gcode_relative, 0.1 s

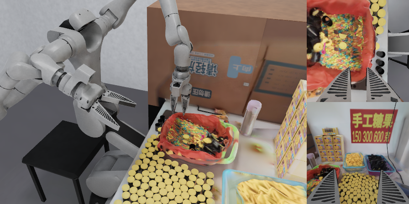R 350 -332 378, 92 1 -38, 0 -100 -1, 119. L 439 85 126, 0 -1 -100, -100 0 0, 45. Camera 670 -939 896, -28 78 -56, 94 34 0

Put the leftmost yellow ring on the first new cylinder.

T2 G91 G1 X3.9 Y-1.8 Z-2.0 A0.0 B0.0 C0.0 S46.2
